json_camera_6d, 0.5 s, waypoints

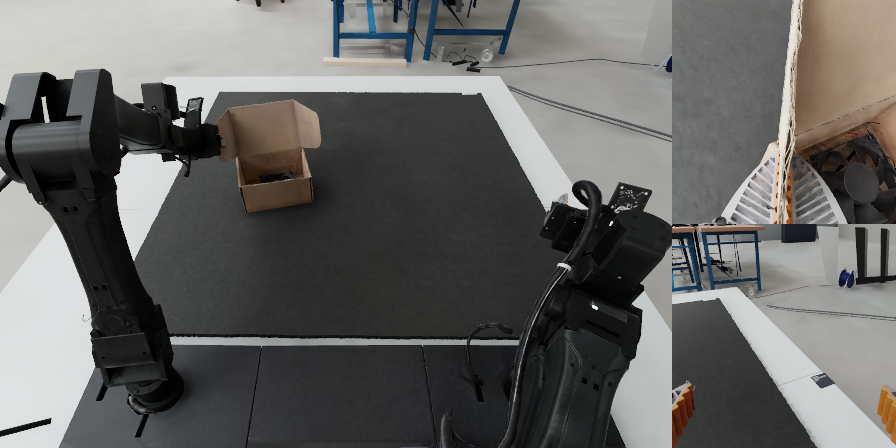R 412 -21 573, 47 -57 68, 88 33 -34, 90. L -272 -190 862, 33 -16 93, 94 -2 -34, 3. Camera 635, -1 -70 -72
{"right": {"position": [0.412, -0.021, 0.573], "rotation": [0.030, -0.757, -0.653, 0.884, 0.325, -0.336], "gripper": 0.090}, "left": {"position": [-0.272, -0.190, 0.862], "rotation": [-0.074, -0.986, -0.148, 0.941, -0.019, -0.339], "gripper": 0.003}}

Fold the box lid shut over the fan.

{"right": {"position": [0.412, -0.021, 0.573], "rotation": [0.030, -0.755, -0.655, 0.888, 0.321, -0.330], "gripper": 0.090}, "left": {"position": [-0.269, -0.178, 0.854], "rotation": [0.008, -0.870, -0.493, 0.964, 0.137, -0.226], "gripper": 0.001}}
